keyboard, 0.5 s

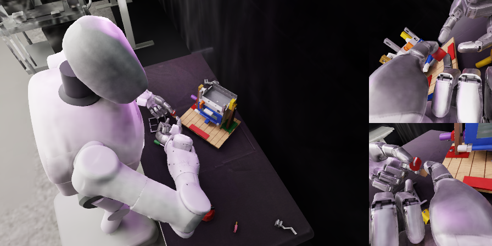R -69 954 676, 9 -10 99, 88 -46 -13, 37, tips -53 -71 197, -50 -118 197, -27 -77 96, -7 -80 91, 11 -88 81. L -68 953 706, 62 -21 -76, 23 97 -7, 17, tips -46 82 191, -46 108 192, -27 77 97, -6 80 92, 12 87 83. Camera 1063, -1 83 56, 100 1 0

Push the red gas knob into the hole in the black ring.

R> w11 i3 e1 x1 L> x17
